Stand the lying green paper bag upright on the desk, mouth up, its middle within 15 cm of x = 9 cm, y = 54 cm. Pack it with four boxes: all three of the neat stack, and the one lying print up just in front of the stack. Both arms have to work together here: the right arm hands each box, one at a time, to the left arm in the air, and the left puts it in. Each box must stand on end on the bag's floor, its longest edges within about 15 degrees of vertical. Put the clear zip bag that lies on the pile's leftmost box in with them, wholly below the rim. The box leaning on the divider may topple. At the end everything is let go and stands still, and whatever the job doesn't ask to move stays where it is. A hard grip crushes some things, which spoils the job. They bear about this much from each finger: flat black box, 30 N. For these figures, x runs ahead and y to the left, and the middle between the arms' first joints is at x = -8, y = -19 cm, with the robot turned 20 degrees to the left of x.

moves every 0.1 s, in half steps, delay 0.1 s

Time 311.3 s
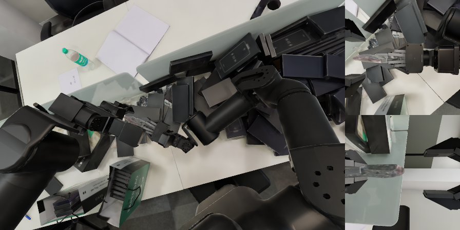C578 R438657256409500542542500591015e556632277 L440629256500600500457500409056e408556179

L499504499
L499504499
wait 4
L499508501500500500493
L499516501500500500493
L499534501500500500488
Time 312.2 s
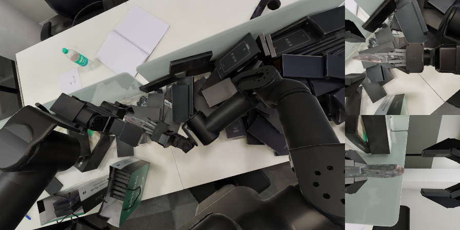C578 R438657256409500542542500591015e556632277 L440631256500600500458500409052e407557179

L499546501500500500491
L500552497499500499493
L501550499
L501536499
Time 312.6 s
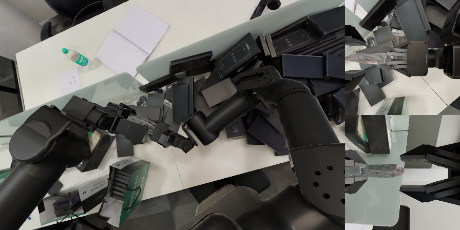C578 R438657256409500542542500591015e556632277 L439640256500600500458500409042e407560181

L503522497
L503510500501500499460
L503504500500500500460
L501502499500500500473
